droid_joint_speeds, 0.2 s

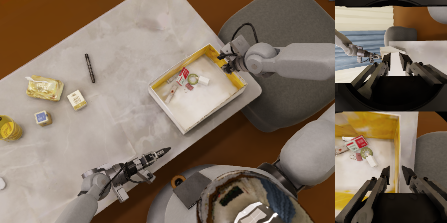R joints 17 5 -88 109 100 -27 25, 387 -420 92, 36 -3 -93, 4 -100 5, 34. L joints 19 -40 69 -92 71 -29 -32, 252 -31 96, -13 -95 -29, 4 29 -96, 26. Camera 123 64 1300, 20 -15 -97, -60 -80 0

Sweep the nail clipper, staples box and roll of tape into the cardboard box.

[0.11, -0.25, 0.08, 0.24, -0.02, -0.20, 0.05, 0.24, 0.00, 0.00, 0.00, 0.00, 0.00, 0.00, 0.00, 0.73]
